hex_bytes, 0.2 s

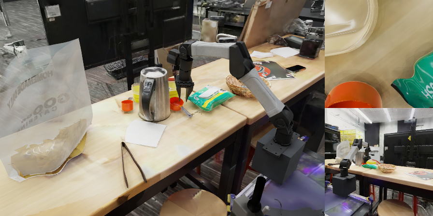R 100 622 1103, -8 100 6, 100 7 7, 30. Camera 679, 0 52 85, 100 0 0

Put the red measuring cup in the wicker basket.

7E58208417E67D77FD9A0
